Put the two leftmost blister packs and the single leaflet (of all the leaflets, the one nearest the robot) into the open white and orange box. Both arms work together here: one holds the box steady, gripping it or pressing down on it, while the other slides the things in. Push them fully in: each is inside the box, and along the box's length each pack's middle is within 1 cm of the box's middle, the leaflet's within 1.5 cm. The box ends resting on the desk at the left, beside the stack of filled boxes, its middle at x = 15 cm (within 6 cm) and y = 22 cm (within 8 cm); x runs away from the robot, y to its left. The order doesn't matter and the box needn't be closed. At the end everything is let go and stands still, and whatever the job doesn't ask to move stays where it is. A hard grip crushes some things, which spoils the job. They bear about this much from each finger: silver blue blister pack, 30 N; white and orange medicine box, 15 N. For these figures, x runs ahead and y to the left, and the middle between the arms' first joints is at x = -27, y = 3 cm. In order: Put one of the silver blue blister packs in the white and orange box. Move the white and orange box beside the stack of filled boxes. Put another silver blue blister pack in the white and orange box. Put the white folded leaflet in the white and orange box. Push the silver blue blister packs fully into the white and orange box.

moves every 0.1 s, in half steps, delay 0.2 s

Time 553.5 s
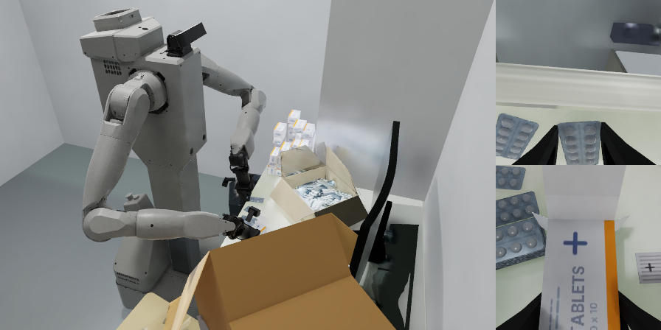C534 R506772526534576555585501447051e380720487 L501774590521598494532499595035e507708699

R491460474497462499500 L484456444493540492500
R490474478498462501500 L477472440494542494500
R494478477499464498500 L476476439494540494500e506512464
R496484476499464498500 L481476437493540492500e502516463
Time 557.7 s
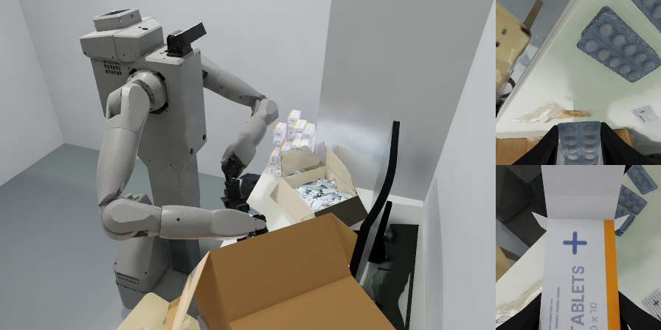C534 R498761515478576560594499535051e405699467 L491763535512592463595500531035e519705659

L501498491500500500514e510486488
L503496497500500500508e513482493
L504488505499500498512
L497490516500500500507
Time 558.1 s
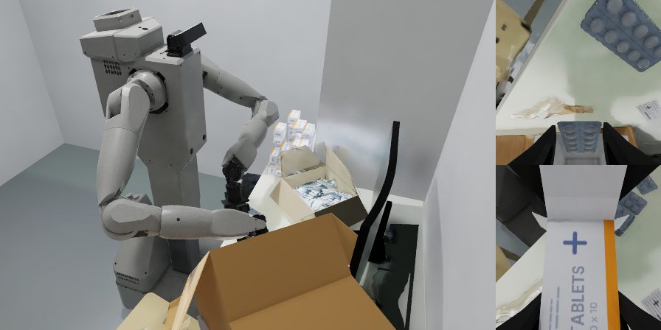C534 R498761515478576560594499535051e405699467 L492763533512592463595500531045e520704656

L490484542501496502505
L491478565503490501500
L495488553503492501500
L504496554505486502500
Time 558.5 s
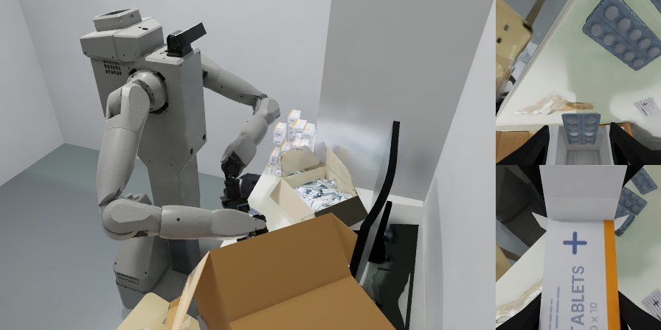C534 R498761515478576560594499535051e405699467 L490759539513593464595500533050e521703659

L510502564508478504500
L503502563506482504500
L515512565508478504500
L521514569510472505500
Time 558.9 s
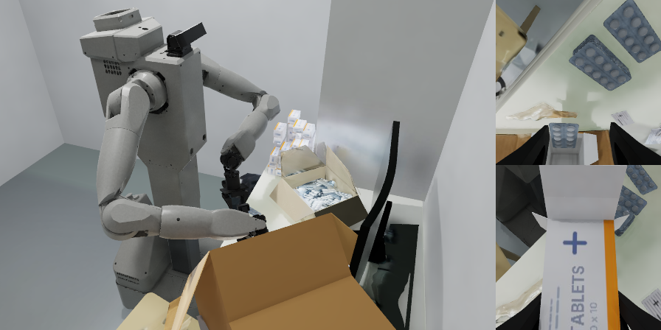C534 R498761515478576560594499535051e405699467 L491758549515594469590500543050e520703668

L519514565508476506500e475520556
L519522565508476506500e468526560
L517534572510474505500
L512534568510476505500
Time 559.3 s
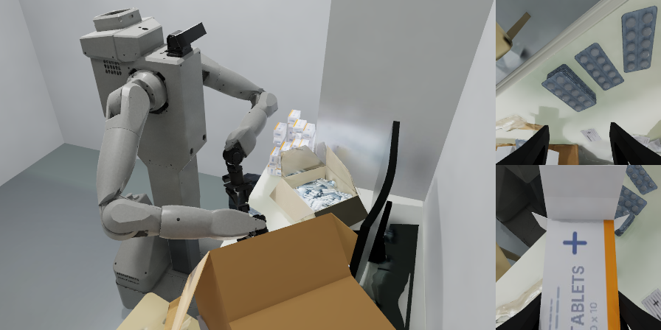C534 R498761515478576560594499535051e405699467 L497759560518595476581499558050e518704677

L512534557508480504500
L511532547506484504500e474516539
L509532542506486504500e474518533
L505530537505488502500
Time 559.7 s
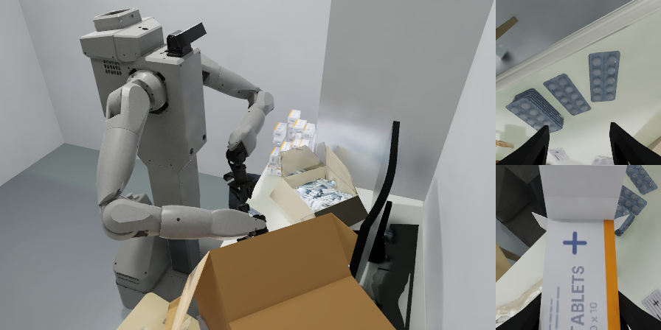C534 R498761515478576560594499535051e405699467 L499765571518597484573498569050e514706685

L504522524504492501500
L505518515
L502520512503496501500
L502522512
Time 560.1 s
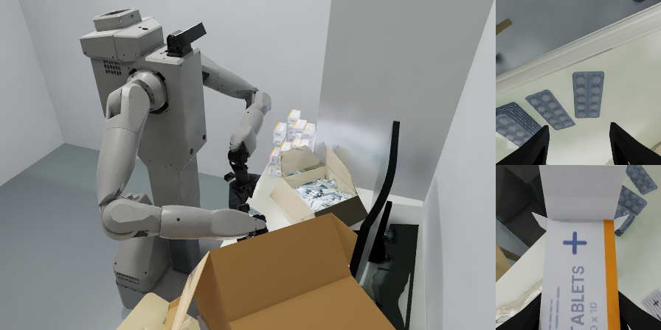C534 R498761515478576560594499535051e405699467 L501768575518597487569498573050e511708689

L498524513
L498522511501498502500
L499520509
L498520507e485514505
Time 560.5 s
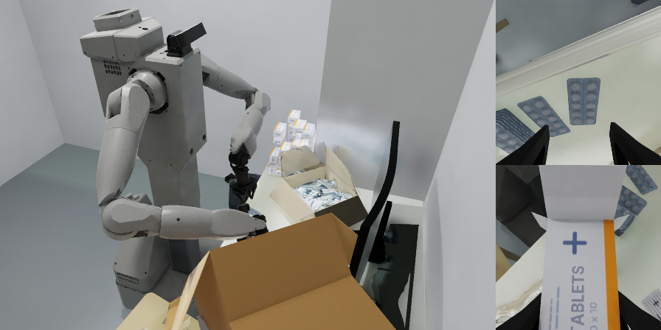C534 R498761515478576560594499535051e405699467 L501771576517598487568498574050e510709690

L498514507e485514505
L494512506
L498506505
L501504504
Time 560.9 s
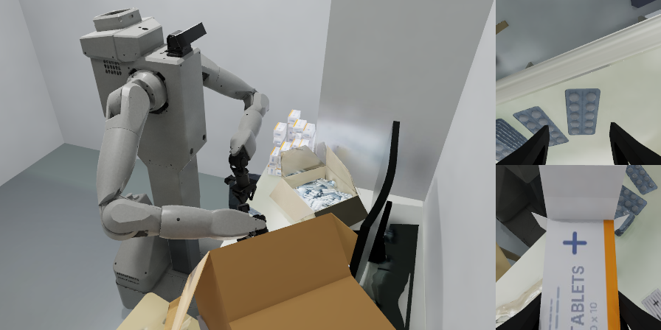C534 R498761515478576560594499535051e405699467 L500774577517598488567498574050e509710691

L501504504
L501504504
L501504504
hold
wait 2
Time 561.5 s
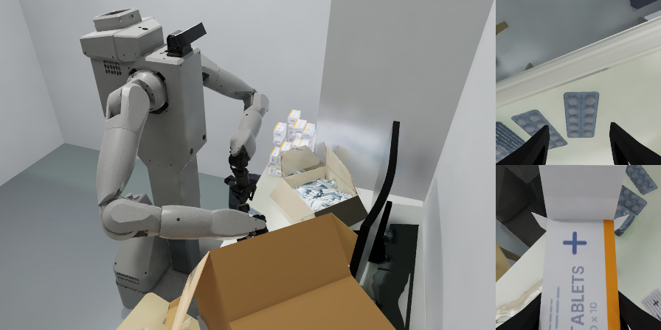C534 R498761515478576560594499535051e405699467 L500774578517598488567497574050e508710691

hold
L500512500
L500522500
L501530502
L498530501
L496526501
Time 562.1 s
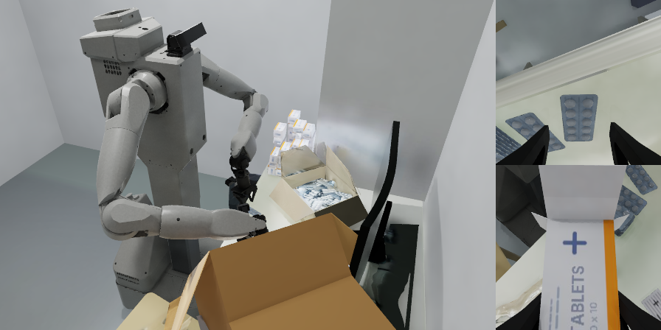C534 R498761515478576560594499535051e405699467 L502777578517598487567498574050e507711691

L494518500
L495512498
L496508495
L494508496e489514498
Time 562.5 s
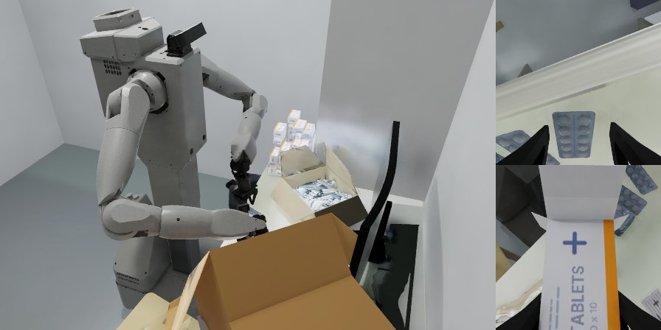C534 R498761515478576560594499535051e405699467 L502781578517598488567497575050e506712692

L492508496e487514498
L489512500501502502495
L495508498500502500495
L499506496500500500495
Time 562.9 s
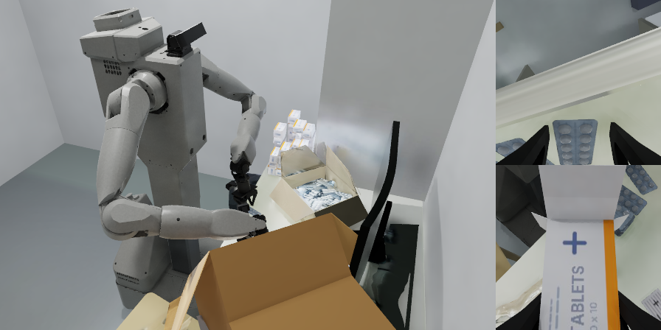C534 R498761515478576560594499535051e405699467 L502782578517598488567497574049e505713692

L499506498502500499495
L500506500502500499495
L500506500502500499495
L501506502502500499495
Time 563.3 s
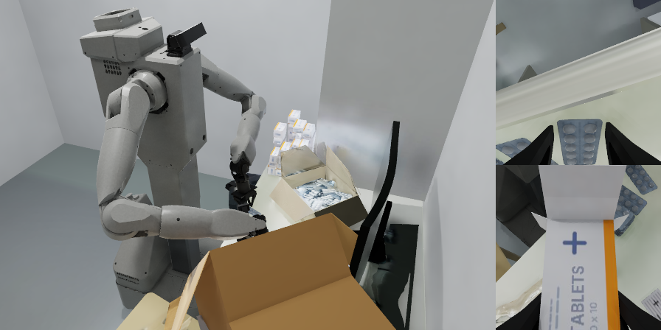C534 R498761515478576560594499535051e405699467 L501782578517598487568498574041e505714691

L501506502500500500495
L501506502500500500495
L499506503502500499495
L498496501500500500495
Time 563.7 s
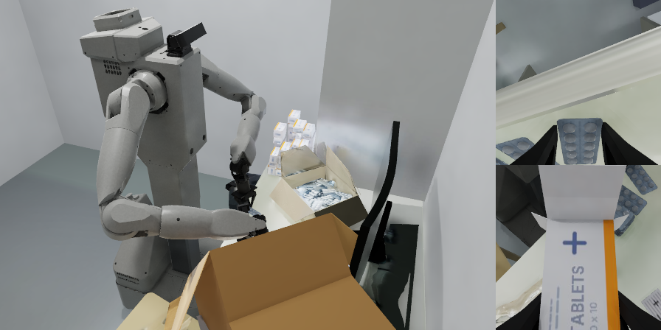C534 R498761515478576560594499535051e405699467 L501782577517598487568498573035e505714691

L498488501500500500495
L494460494499506498495
L488432485497510497507
L478414468490520497500
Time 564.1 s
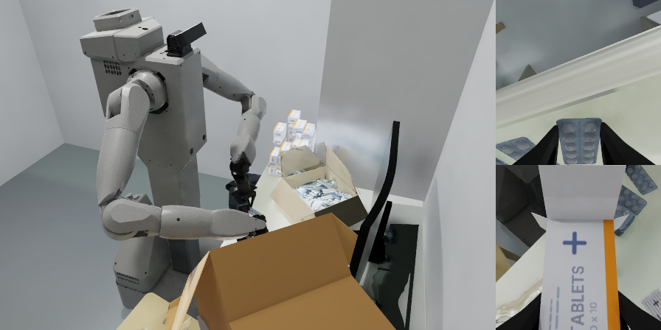C534 R498761515478576560594499535051e405699467 L500780578517598488569497572034e506713691

L476414458487526494500
L470432447487532492500
L462452441485534493500
L453464434485536495500
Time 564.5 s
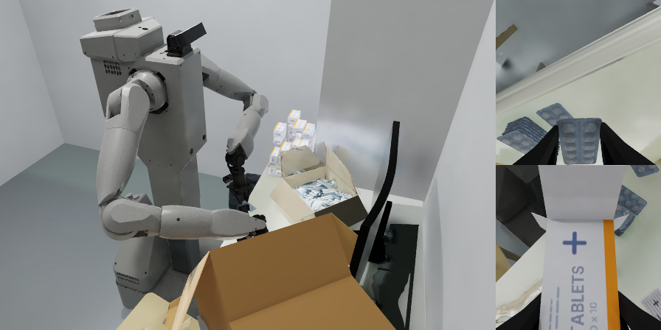C534 R498761515478576560594499535051e405699467 L496768572518596480579498562034e508711688

L453472440488534496500
L470476458490522497500
L482480462492514496500e523486468
L483486464494512496500e522484467
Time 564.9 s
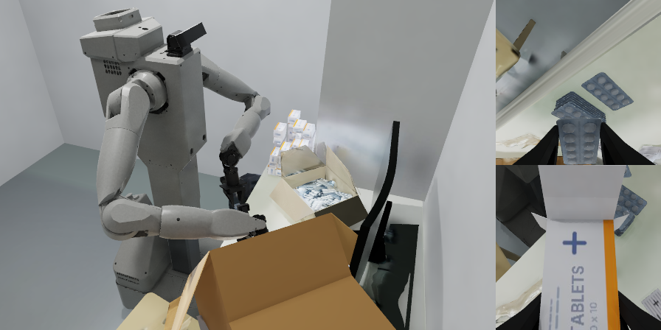C534 R498761515478576560594499535051e405699467 L488764561515594469590500544034e511711682

L484486461494512496500
L489484464493508498500
L494490472496506499500
L499492479
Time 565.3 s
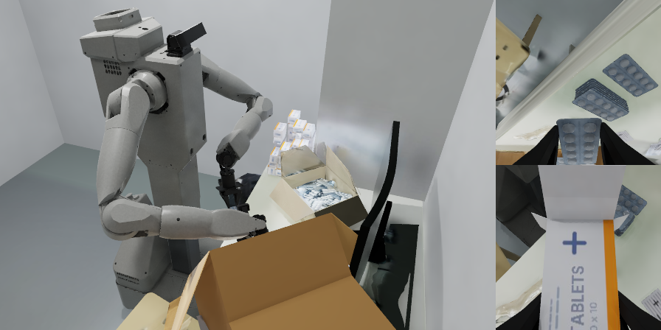C534 R498761515478576560594499535051e405699467 L485763555514593465593500537034e513710677

L501492480
L499492479
L500492483e512488481
L500492483e515486482
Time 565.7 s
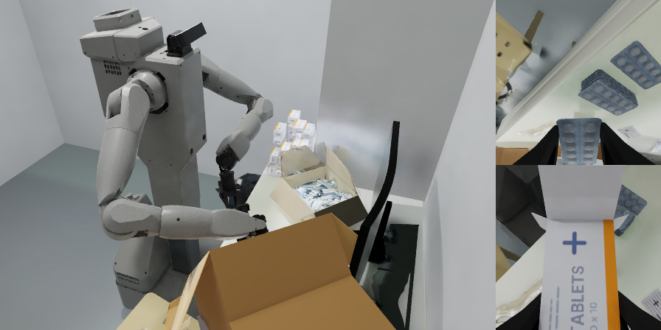C534 R498761515478576560594499535051e405699467 L485764552514593465593500536034e514710674

L505488483
L503490486
L497492492
L498492494
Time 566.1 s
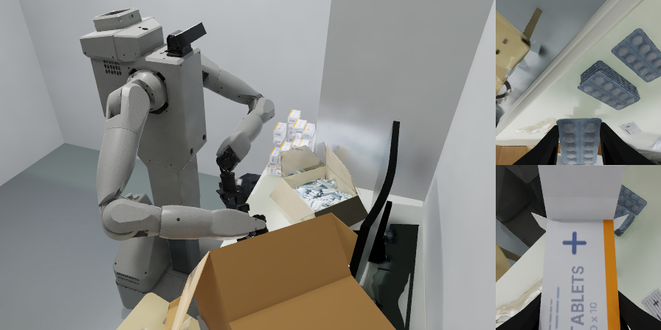C534 R498761515478576560594499535051e405699467 L486763550515592465593499536034e515709672

L499492496
L497492497
L497492497
L499494496
L499496496
L497498499
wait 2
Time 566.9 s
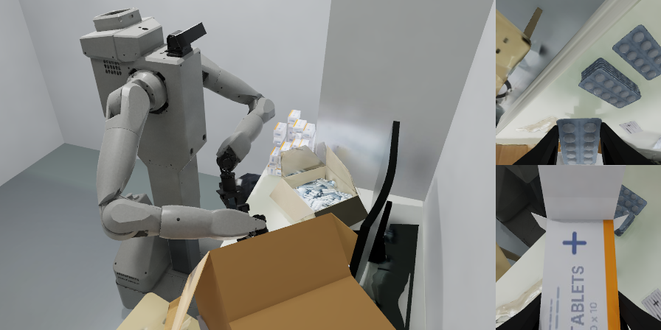C534 R498761515478576560594499535051e405699467 L486763550514592464593499536034e515709671

hold
L502500495
L502500489500502500500
L503502480500504500500
Re504480488 L505502473
Re506478487 L509502467500504500500
R504494494 L511502464
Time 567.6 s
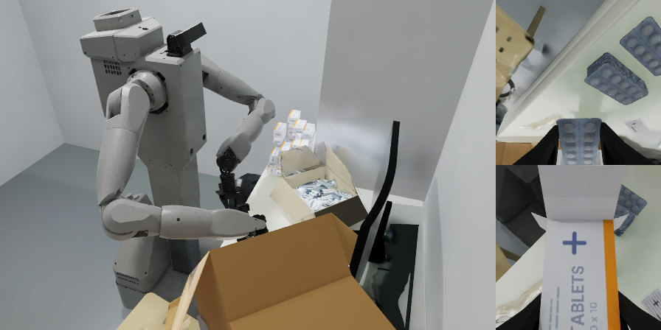C534 R498762516477576561593500536051e405698467 L486763546513592464594501534034e516709668

R507492495 L519498457
R497502503 L523496451e515484452
R497506503 L519496451e516480450
R496504501e506480487 L523490451
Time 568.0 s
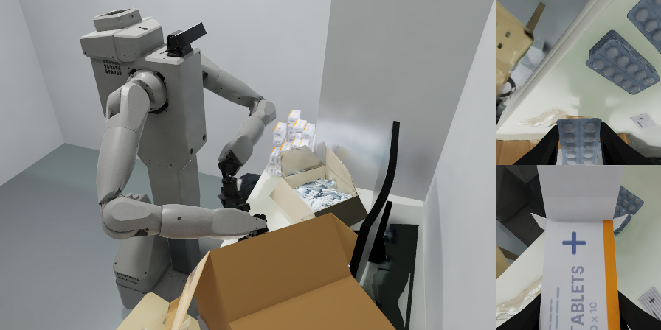C534 R499761515478577560594499535051e406697466 L488763539512592463594501533034e517708662

Re506476487 L514496467
R506492494 L507502483
R507494495 L502502495502500499514
L502502499502500499509e508490493
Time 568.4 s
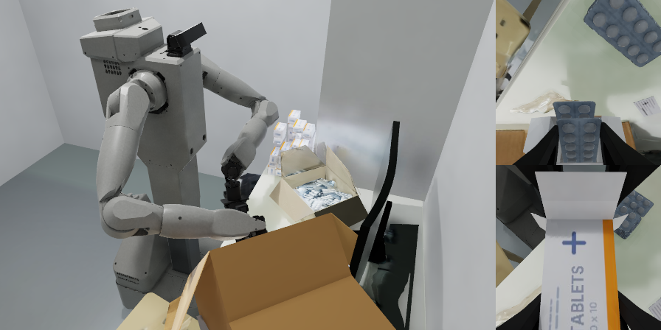C534 R499761515478577560594499535051e406695465 L491762532513592463594500533036e519705655

R493506505 L499496509502500499512e509488501
R495506504 L503490514501498497507
R494500496e500480489 L496482537502494499505
R492498490e497476486 L492478556503490501500
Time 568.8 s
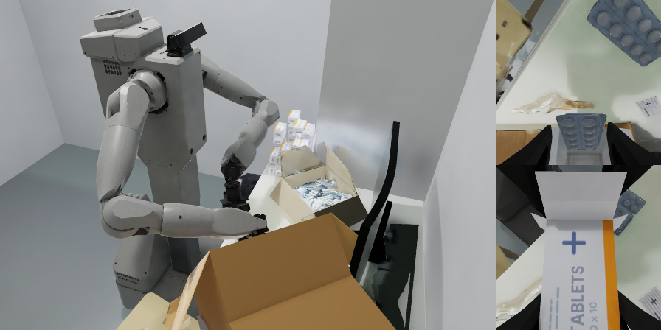C534 R498762516477576561593499536051e406693464 L490760533513592464594500533050e520704657

R482494473 L507486561506482504500
R479492465 L524494555508474506500
R468498463 L538508542513468506500
R463500462 L546518533513466506500
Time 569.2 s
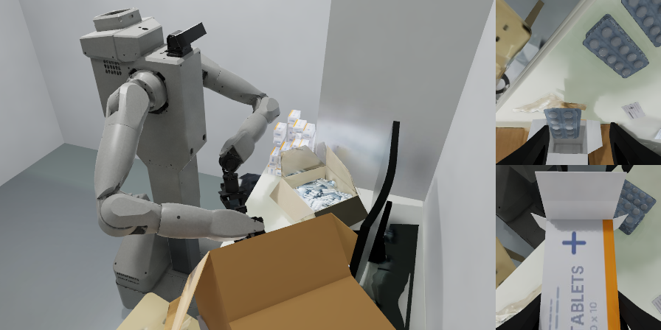C534 R495762512477576560593500536051e404690462 L491756542514594468590501544050e520703661

R460502465 L552518522511466507500
R462502465 L555520518513466506500
R473502473 L557524499513470506500e488516485
R481500483 L557528475510474505500e490516465
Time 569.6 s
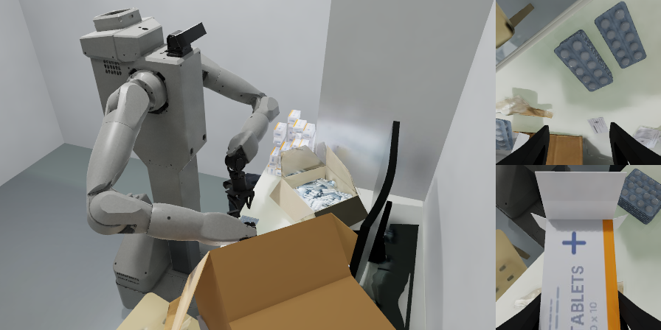C534 R488762505477576560593500536051e399686460 L500758547516597479577501563050e520704662

R492500494 L545528454506480504500
L537524442506486504500
L532518448505490502500
Re502490495 L535516445504490501500
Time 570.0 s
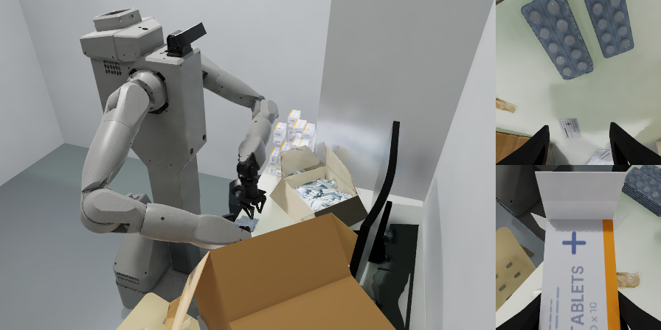C534 R485762502477577560594500535051e396684459 L510764541515598487567500574050e518706655

Re504488494 L540518445504490501500
R502496499 L538516446503490501500
R503494497 L530514453503492501500
L525516463503494501500
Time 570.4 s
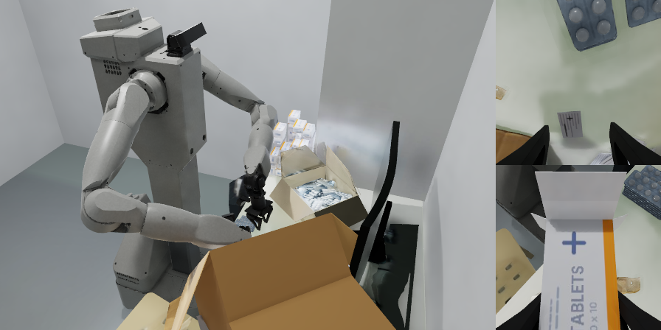C534 R486762503477576560593500536051e396683459 L518768530515598491561498580050e516707643

R496504501 L521516469503494501500
L517512475
L512506485501498502500
L507508491
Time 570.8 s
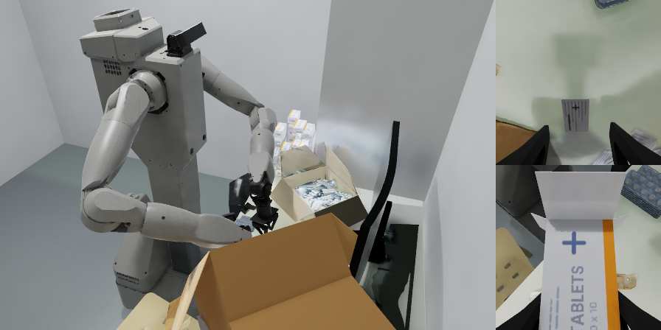C534 R486762502478577560594499535051e396683458 L522770525515599492558498582050e515707637

L507512495502498499500
L507516495
L502516495
L503514497
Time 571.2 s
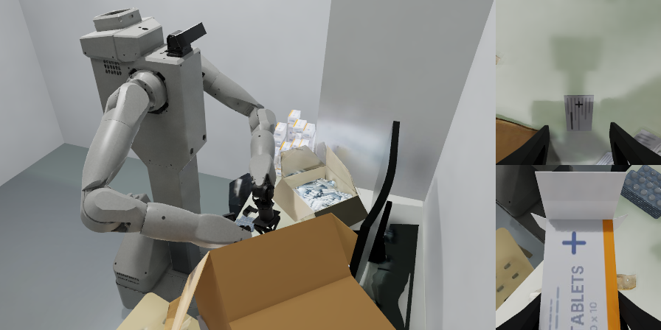C534 R486762502478577560594499535051e396683458 L523772523514599493557498582050e515707635

L502514499
L501516502
L499514503
Re503492497 L497510503
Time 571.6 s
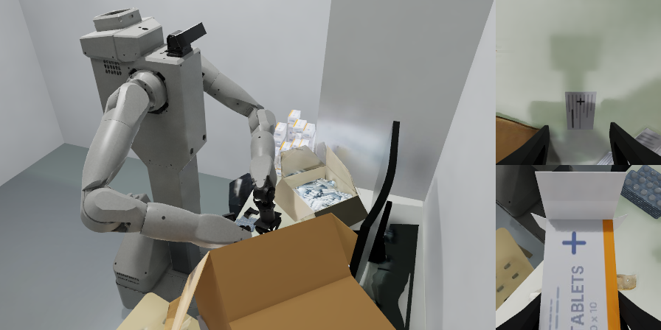C534 R486762502478577560594499535051e397683458 L524773522515599492557498582050e514707634

Re503490497 L497508503
R503496497 L497506503
R505496496 L497508503
L497508503
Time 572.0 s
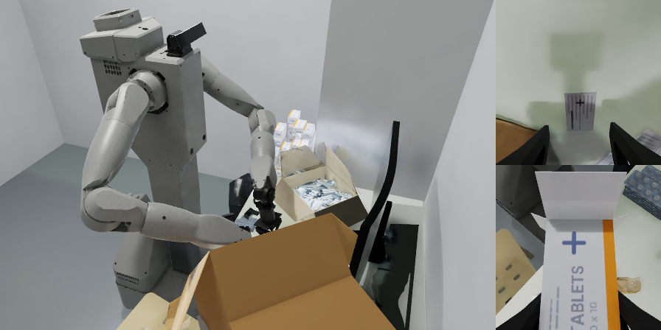C534 R485762503477576560593500535051e397682458 L524773522515599492557498582050e514707634

R496502501 L499506503
hold
hold
hold
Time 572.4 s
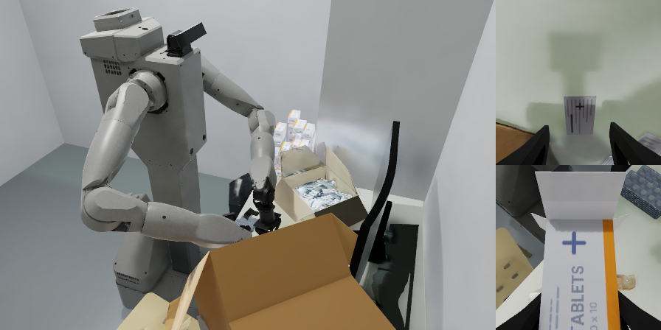C534 R486761502478577560594499535051e397682458 L524774522514599493557498582050e514707634

hold
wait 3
L502512499
L502524499
L500532500
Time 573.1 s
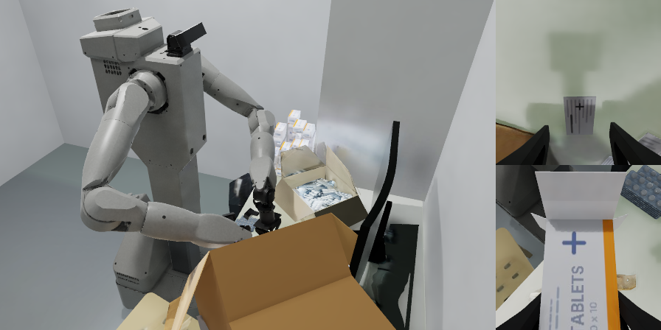C534 R486762502478577560594499535051e397682458 L524774522515599492557498582050e514707634

L498536501
L498526501
L498518501
L498512501
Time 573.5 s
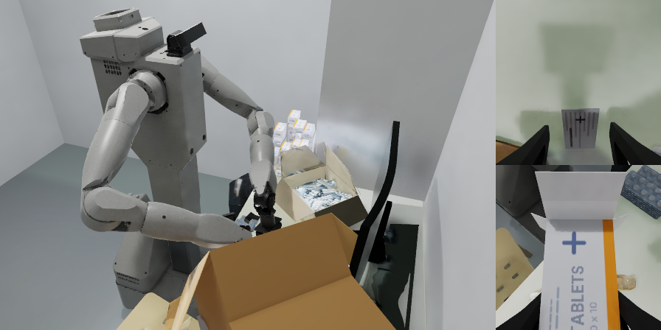C534 R486762502478577560594499535051e397682458 L525780522515599493557498582050e512709633

L500510500
L498510501
L498510501
L498508501501502502495
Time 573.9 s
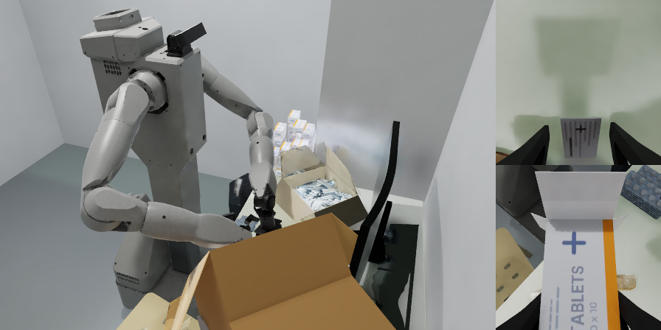C534 R486762502478577560594499535051e397682458 L525782522515599493557498582050e512709632

L498508501501500502495
L499508503500500500495
L501508504500500500495
L499508504500500500495
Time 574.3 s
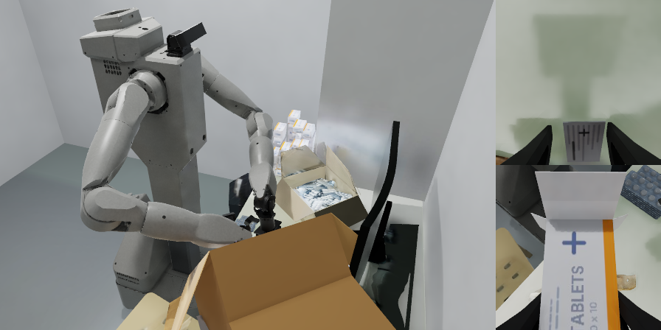C534 R486762502478577560594499535051e397682458 L524783521514599492558498582045e511709632

L499508504502498499495
L499508504503498501495
L500508506501500502495
L500508506500500500495
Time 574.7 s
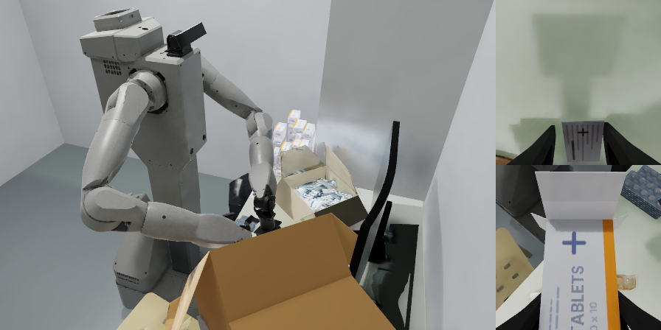C534 R486762502478577560594499535051e397682458 L525783521514599492558498582037e511709632

L497506503500500500495
L497506503501500502495
L497506503501500502495
L497498503500500500495
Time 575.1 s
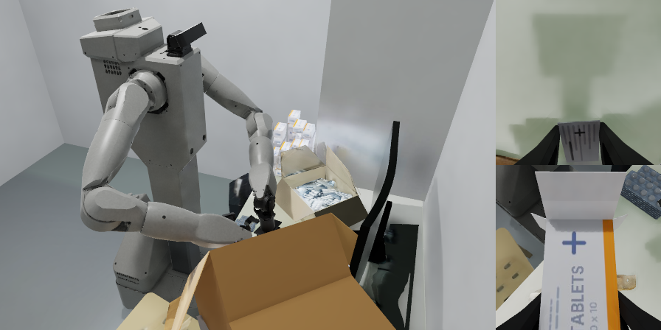C534 R486762502478577560594499535051e397682458 L525783521515599492558498582033e511709632

L498490505500500500495
L488472521500502500508
L482454534500504500500
Re505490496 L479450548497508499500
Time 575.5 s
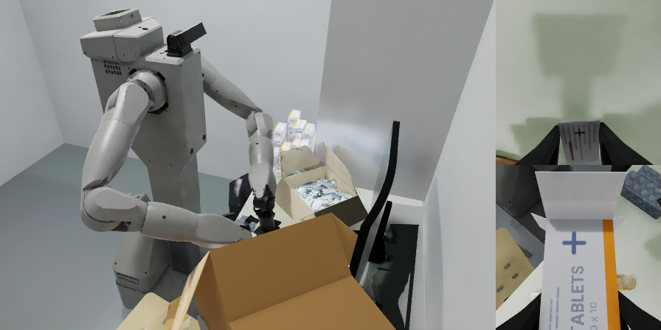C534 R486762502478577560594499535051e397681458 L523781522514599492559498581033e512709634

Re505490496 L480456556497508497500
R503496497 L479460561497508497500
R505496496 L477462561497510497500
R496504499 L470462559497512497500
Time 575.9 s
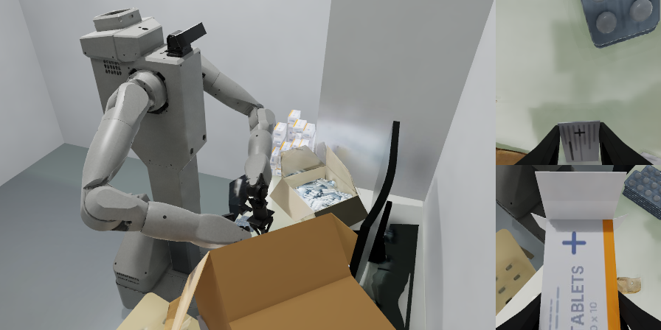C534 R486761503478577561594499535051e397681458 L515773533514598489564500577033e515709646

R498504501 L472464557496512495500
L463470551494518496500
L457472547494522494500
L461478539494520496500
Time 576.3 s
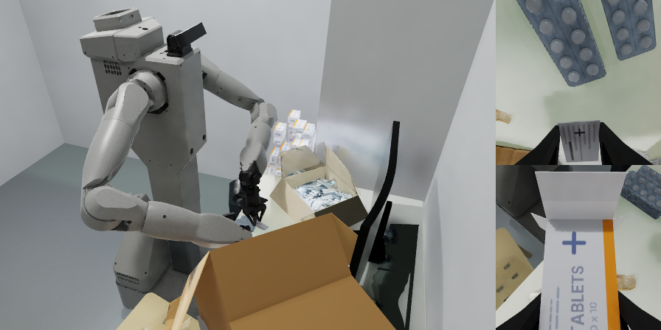C534 R486762503478577560594499535051e397680457 L507767543515598484572500569033e517707658

R504500505 L457480534492522494500
R507500508 L451480535492526494500
R507500508 L456484533494522496500
R517500517 L455484529494524496500e495502538
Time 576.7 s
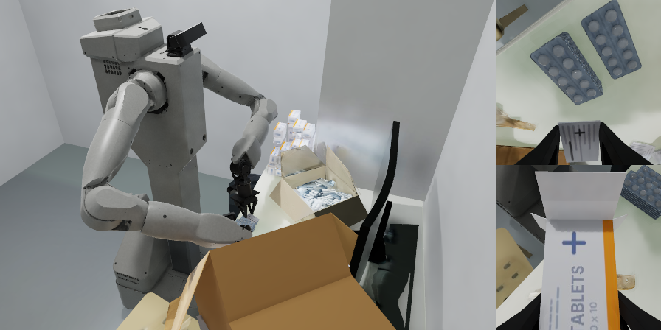C534 R487761503478577560593499536051e398681458 L498764549515596477583501556033e518707666

R524502525 L454482525491526493500e493504539
R523502524 L456486524492520496500
R527502527 L463492509495516498500
R526502525 L472494493497516497500
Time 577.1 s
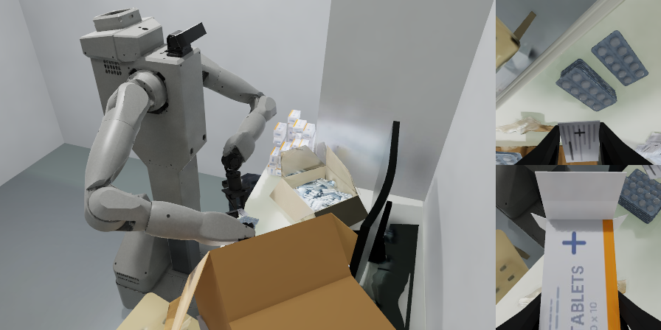C534 R490761507478576561593498536051e401682458 L489762553514594470590501544033e517707671

R523500522 L478494487497512497500
R519500519 L487492481497508499500
R518502515 L494490479
R515502514 L501492480
